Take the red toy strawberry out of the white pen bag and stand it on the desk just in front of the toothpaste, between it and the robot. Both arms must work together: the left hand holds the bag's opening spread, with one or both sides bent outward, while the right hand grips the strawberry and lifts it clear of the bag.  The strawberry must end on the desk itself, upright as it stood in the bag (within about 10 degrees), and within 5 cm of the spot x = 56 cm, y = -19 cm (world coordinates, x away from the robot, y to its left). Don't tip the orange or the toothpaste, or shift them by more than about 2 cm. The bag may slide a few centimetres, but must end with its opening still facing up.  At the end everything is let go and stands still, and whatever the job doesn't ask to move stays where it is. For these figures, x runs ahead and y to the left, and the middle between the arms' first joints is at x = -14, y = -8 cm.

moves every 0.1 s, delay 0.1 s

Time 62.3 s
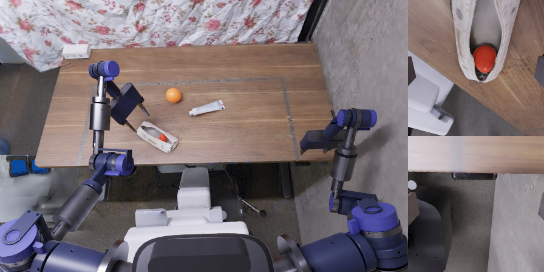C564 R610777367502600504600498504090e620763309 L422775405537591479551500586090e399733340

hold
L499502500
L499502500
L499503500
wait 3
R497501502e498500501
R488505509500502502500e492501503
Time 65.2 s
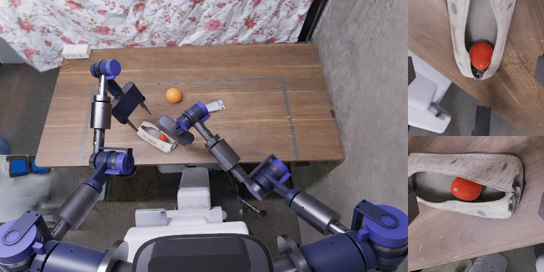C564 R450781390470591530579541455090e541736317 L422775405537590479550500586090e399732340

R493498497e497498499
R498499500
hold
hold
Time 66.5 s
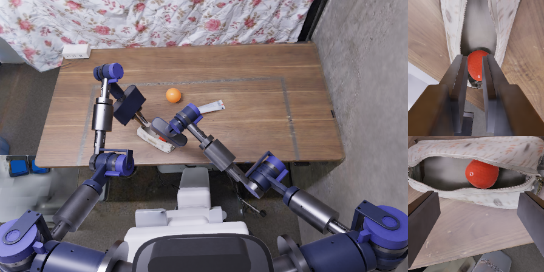C564 R445782390470590531579542455057e539733319 L423781406537590479550500587005e399733339

R498503504 L501513501
R498502503 L501511500
R498502502 L501509500
R498503502 L502510500
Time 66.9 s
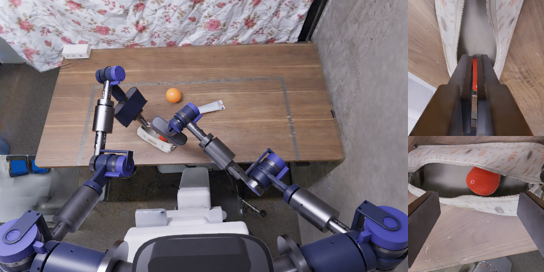C564 R445783392470590531579542455057e539732320 L423786406537590479550500587003e399734339

R498503502 L502510499
R498503502e504499505 L502509499
R499503501e505499506 L503508498
R499503502 L503508498
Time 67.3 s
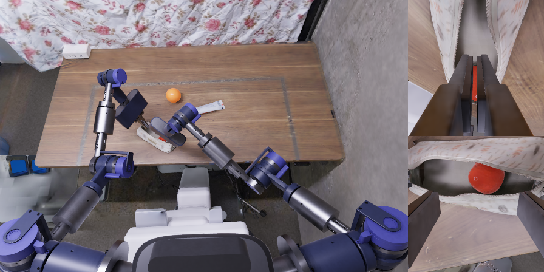C564 R443784392470590531579542455057e539731321 L424790406537590479550500587003e399736338

R500503502 L502506498
R500502501 L502505499
R499502501 L503505499
L502505499
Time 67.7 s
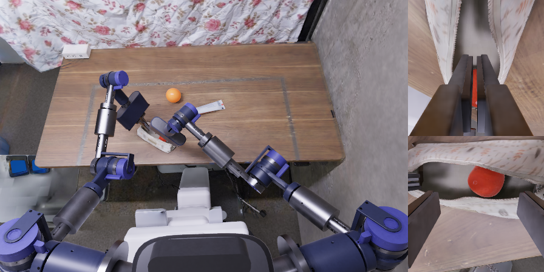C564 R443786392470590531579542455057e539731322 L425792406537590479549500587003e399737337

R500501500 L502505499
R500502500 L502505499
R499502501 L502504499
L501503499
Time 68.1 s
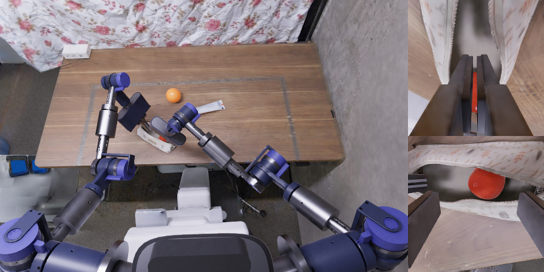C564 R443786393470590531579542455057e539730322 L426794405537590479549500587003e399737336

L500502499
R500501500 L501502499
Re504501504 L501503499
R499501500e504500504 L501503499
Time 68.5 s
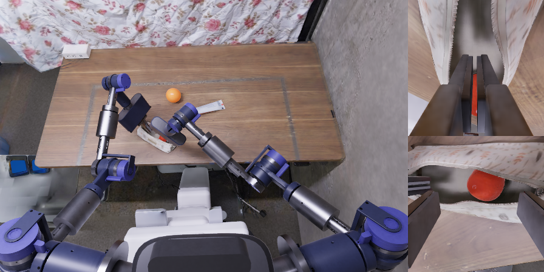C564 R442786392470590531579542455057e539730322 L426795405537590479550500587003e400738336

R500501501 L501502500
R500502501 L501502499
R500502501 L501502499e495502499
L501502499e494502500
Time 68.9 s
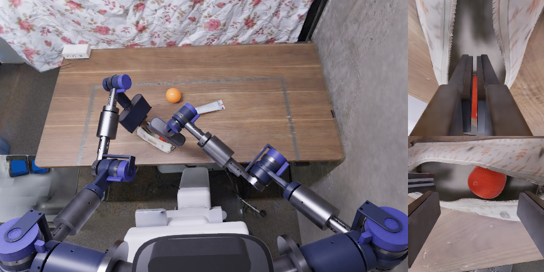C564 R442787393470590531579542455057e539730323 L427796404537590479550500587003e399738335

R500501500 L500503500
R500502500 L501502500
R499502500 L501502499
L501502499
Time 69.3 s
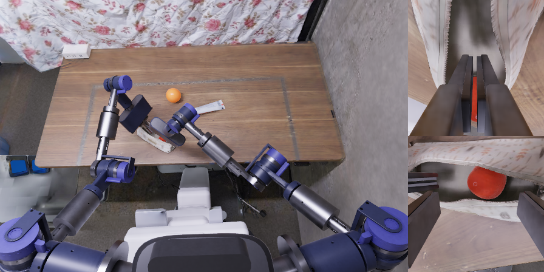C564 R442787393470590531579542455057e539730323 L427797404537590479550500587003e399739335

L500502500500500500540
L500502500500500500540
L500501500500500500535
L500500500500500500514
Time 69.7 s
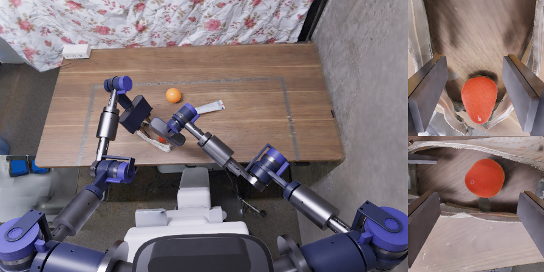C564 R442787393470590531579542455057e539730323 L427797404537590479550500587050e398739335

hold
hold
hold
hold
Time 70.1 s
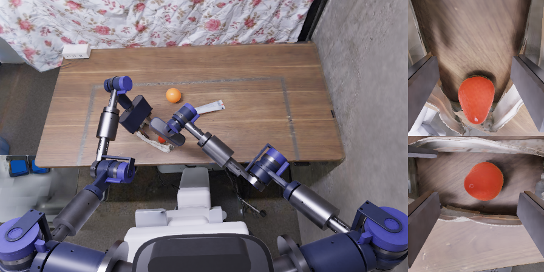C564 R442787393470590531579542455057e539729323 L427797404537590479550500587054e398739335

R498504505
R496507509
R496507511
R496505508
R498508503
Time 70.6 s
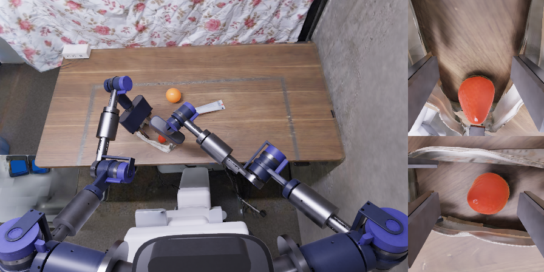C564 R441791397470590531579542455057e538726324 L427797404537590479550500587054e398739335

R499512501
R500513500
R500514500
R500514500
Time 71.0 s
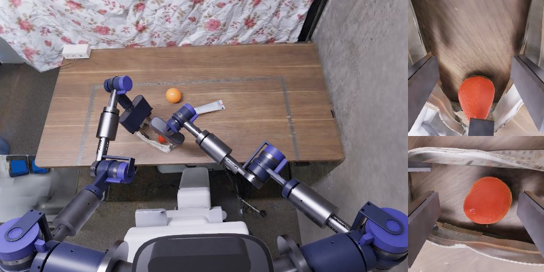C564 R441796398470590531579542454057e537726324 L427797404537590479550500587054e398739335

R500510500500499500495
R500507499500499500495
R500505499500500500493
R500503500500500500494
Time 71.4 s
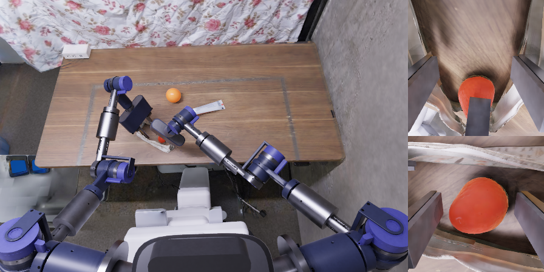C564 R441799397470590531579542455050e537726324 L427797404537590479550500587054e398739335

R500501500500500500485
R500501500500500500487
R500500500500500500493
R500500500500500500493
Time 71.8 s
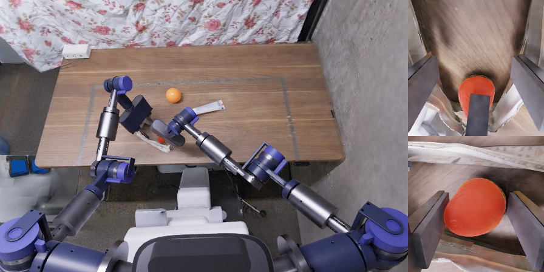C564 R441799397470590531579542455043e537726324 L427797404537590479550500587054e398739335

R500500500500500500493
R500495500
R500491499
R501481499
R501473499
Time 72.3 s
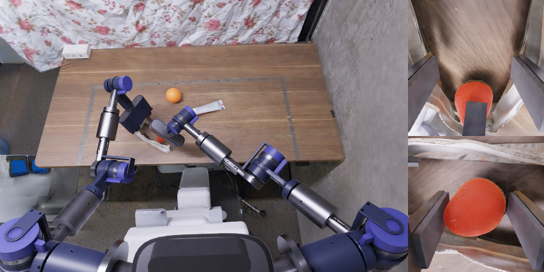C564 R440795396470590531579542456043e537726324 L427797404537590479550500587054e398739335

R501466499
R501461499
R501466500
R501472500
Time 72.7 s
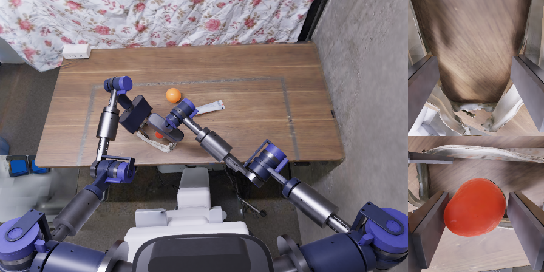C564 R441781396470590531579542456043e538725325 L427797404537590479550500587054e398739335

R501485500
R500496500
hold
hold
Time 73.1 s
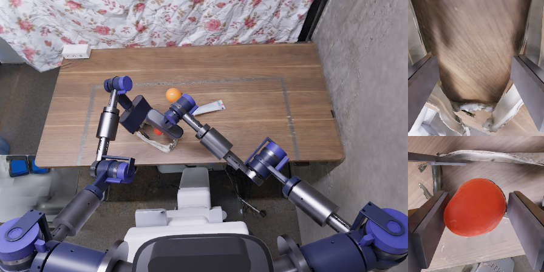C564 R441777396469590531579542456043e538724327 L427797404537590479550500587054e398739335

R503501502e503502501
R512503506499498500490e508504504
R523508512498495499490e514507508
R534511518497493498490e520509511
R543513522497492499490e526511513
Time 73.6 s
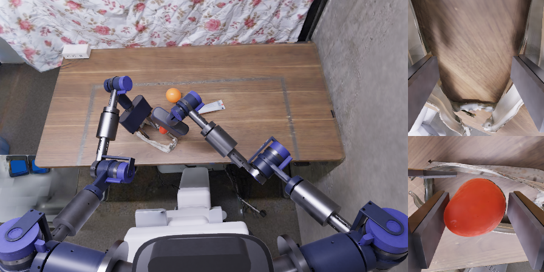C564 R449780401469591527583540461042e544726330 L427797404537590479550500587054e398739335

R551513525497491500490e532514514
R559514526497489500490e537514515
R563513526498489500490e539514514
R567512525499489501504e541514512
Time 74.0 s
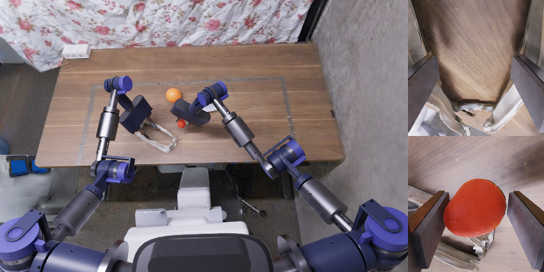C564 R472785412466592518589538474042e558732336 L427797404537590479550500587054e398739335

R568509523500488501500e542513510
R567507521501489501490e541511508
R561504518502490502490e538510506
R556503515502491502504e535508504
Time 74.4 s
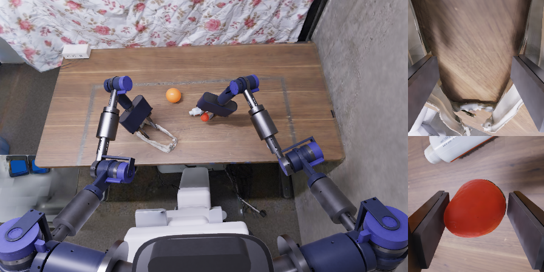C564 R499787422461591513591540491042e574737340 L427797404537590479550500587054e398739335

R547502512502492502490e529506503
R535501508502494501493e522505501
R521500504501498500494e513503500
R508500501500499500493e505501500
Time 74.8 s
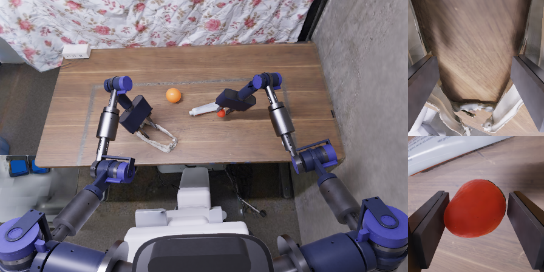C564 R515788426458590512591542500042e583739341 L427797404537590479550500587054e398739335

hold
hold
hold
hold
R499506501 L500500500500500500487
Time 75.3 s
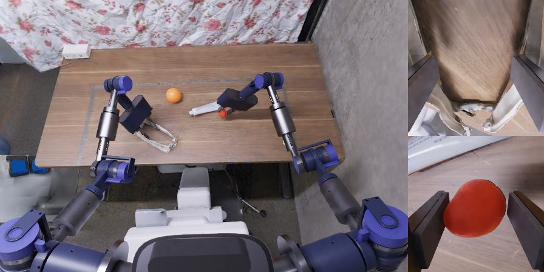C564 R515788426458590512591542501042e584739341 L427797404537590479550500587054e398739335

R497511501 L501500500500500500487
R497511501 L501500500500500500494
R498511501 L500500500500500500480
R498513501 L500500499500500500480
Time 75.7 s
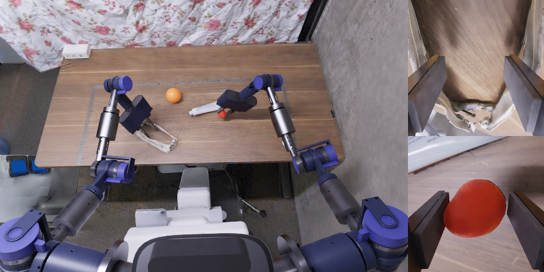C564 R514792427458590512591542501042e583739341 L427797404537590479550500587031e398739335

R498511500 L500500500500500500492
R499510499 L500501500500500500482
R500512500 L500500500500500500483
R500511500 L500500500500500500495
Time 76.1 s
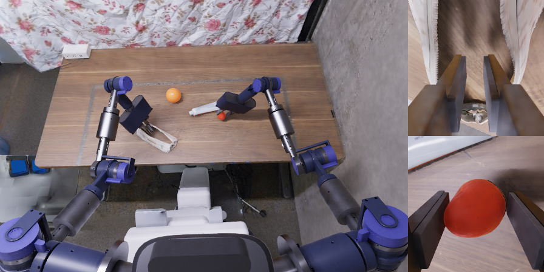C564 R514797427458590512591542501042e583740340 L427798404537590479550500587008e398739335

R500509500
R499506500
R500505500e495503496
R500503500e495503496
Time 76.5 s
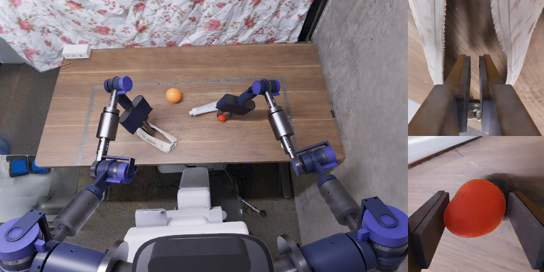C564 R514800427458590512591542501042e583740339 L427798404537590479550500587006e398739335

hold
R500501500500500500514
R500500500500500500509
hold
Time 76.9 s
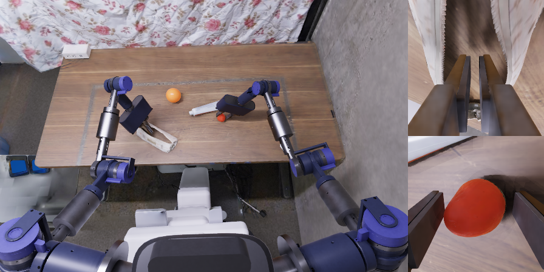C564 R514800427458590512591542501053e582741339 L427798404537590479550500587006e398739335

hold
hold
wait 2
R502496499500500500507 L498495501
R504491498500500500507 L497491502
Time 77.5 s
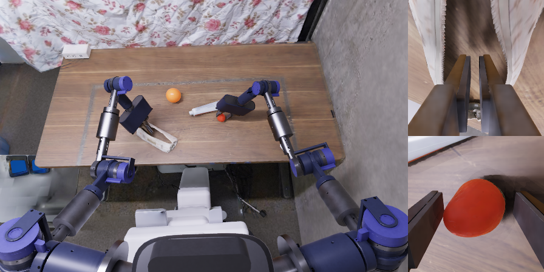C564 R514800427458590512591542501056e582741339 L427798404537590479550500587006e398739335

R509482497500500500506 L493481504
R513474496 L489473507
R516467496501500500529 L486466509500500500535
R518463495501500500528 L485461510500500500535
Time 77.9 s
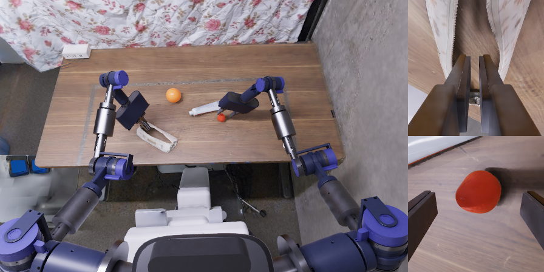C564 R518789425458590512591542501079e585741339 L423787406537591479550500587022e397735339

R516467496500501500511 L487465510500500500540
R514472497 L488471508500500500540
R508484498 L493484504500500500534
R502496500 L498495501501500500515
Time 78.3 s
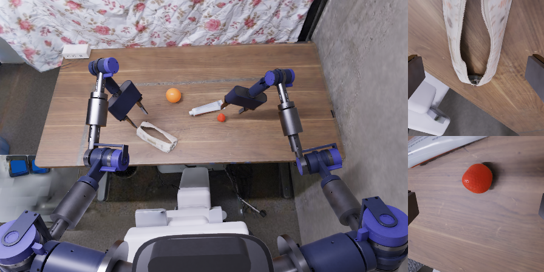C564 R524778424458590513591542501090e588741340 L418775410537591479550499587087e395729343

hold
hold
hold
hold
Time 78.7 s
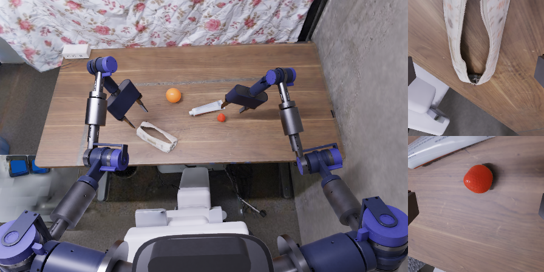C564 R524778424458590512591542500090e588740340 L418775410537591480550499587090e394729343

hold
hold
hold
hold
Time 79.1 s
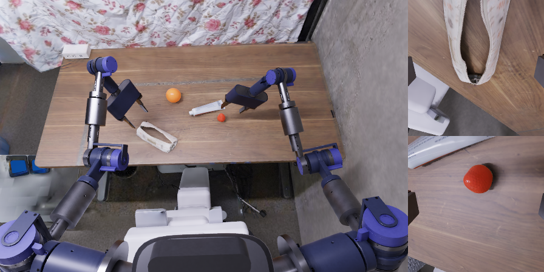C564 R524778424458590512591542500090e588740340 L418775410537591480550499587090e394729343

hold
hold
hold
hold
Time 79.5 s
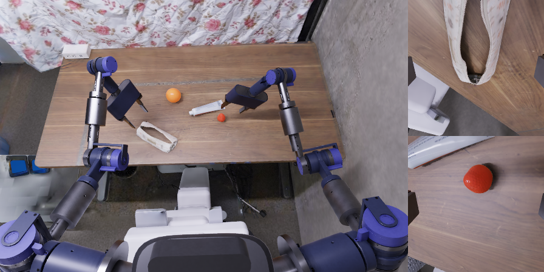C564 R524778424458590512591542500090e588740340 L418775410537591480550499587090e394729343

hold
hold
hold
hold
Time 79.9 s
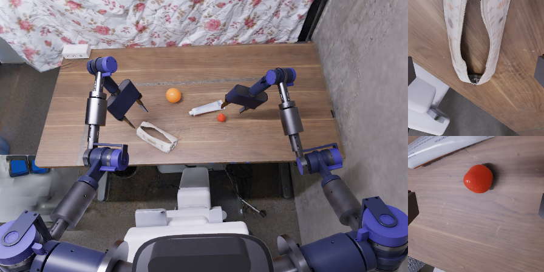C564 R524778424458590512591542500090e588740340 L418775410537591480550499587090e394729343

done
